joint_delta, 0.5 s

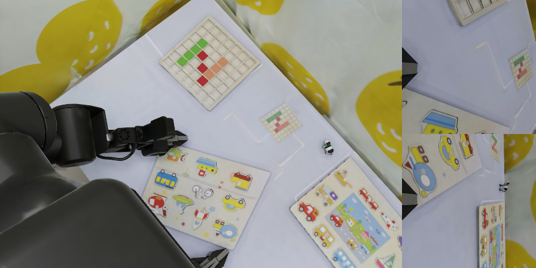R joints 57 -21 29 -102 1 -29 -39, 99 -152 23, 90 -5 -44, -6 -100 1, 0. L joints 52 27 -9 -136 5 31 -2, 203 157 23, 61 -33 -72, -47 -88 0, 0. Camera 166 20 831, 11 14 -98, 78 -62 0

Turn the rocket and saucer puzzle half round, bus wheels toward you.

R468491508477474540496500 L544510501535486408502500
